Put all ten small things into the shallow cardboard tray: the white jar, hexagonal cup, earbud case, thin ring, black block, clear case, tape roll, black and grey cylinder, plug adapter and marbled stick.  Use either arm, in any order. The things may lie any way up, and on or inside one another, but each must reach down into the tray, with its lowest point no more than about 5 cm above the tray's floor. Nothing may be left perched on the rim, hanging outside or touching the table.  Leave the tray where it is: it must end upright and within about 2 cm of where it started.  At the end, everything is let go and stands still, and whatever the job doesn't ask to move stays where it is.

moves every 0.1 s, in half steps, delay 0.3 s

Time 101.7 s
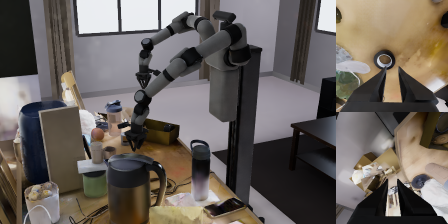C521 R464667787500600499464499407021e530571816 L461704655494600506563499578029e525595661

hold
L501522503
L502544501
L504552506
L503544510
L497530508
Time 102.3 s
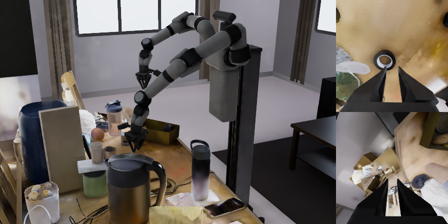C521 R464667787500600499464499407021e530571816 L461706654494600506563499578029e525597662

L498520506
L498512506
L496508505
L496504505502500501471
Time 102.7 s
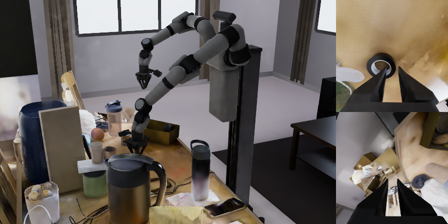C521 R464667787500600499464499407021e530571816 L461714654494600506563499577029e524603664

L497502503502500501471
L497500503500500500485
L499500504499500502486
L499500504502500501486
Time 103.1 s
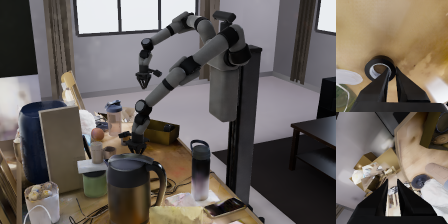C521 R464667787500600499464499407021e530571816 L461716654495600506563499577016e524605665

L497488501
L499476502
L501460504
L498446495
